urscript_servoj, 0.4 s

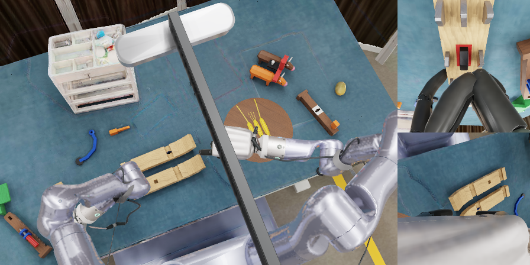R joints 24 -74 16 -97 -130 54 -9, 291 -95 168, 1 46 -89, 30 85 44, 36, tips -14 96 116, -32 121 143, -31 74 86, -43 74 67, -58 71 57. L joints -68 -105 -24 -70 -68 107 14, 266 337 41, 42 4 -90, -12 99 -1, 44, tips 23 92 123, 45 124 144, 34 77 77, 47 83 63, 62 81 51. Camera -24 59 1262, 33 -12 -94, -35 -94 0
servoj([0.4105, -1.2847, 0.2846, -1.6887, -2.2750, 0.9438, -0.1627]) # right
rq_move(160) # right
set_thumb([-0.014, 0.096, 0.116]) # right
set_index([-0.032, 0.121, 0.143]) # right
set_middle([-0.031, 0.074, 0.086]) # right
set_ring([-0.043, 0.074, 0.067]) # right
set_little([-0.058, 0.071, 0.057]) # right
servoj([-1.1948, -1.8326, -0.4133, -1.2279, -1.1792, 1.8617, 0.2362]) # left
rq_move(137) # left
set_thumb([0.023, 0.092, 0.123]) # left
set_index([0.045, 0.124, 0.144]) # left
set_middle([0.034, 0.077, 0.077]) # left
set_ring([0.047, 0.083, 0.063]) # left
set_little([0.062, 0.081, 0.051]) # left

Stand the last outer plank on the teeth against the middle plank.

servoj([0.4632, -1.4668, 0.3018, -1.4731, -2.3466, 1.2423, -0.0281]) # right
rq_move(114) # right
set_thumb([-0.015, 0.094, 0.119]) # right
set_index([-0.032, 0.127, 0.144]) # right
servoj([-1.1563, -1.5521, -0.5771, -1.5850, -1.2717, 1.8378, 0.3353]) # left
rq_move(255) # left
set_thumb([0.023, 0.091, 0.124]) # left
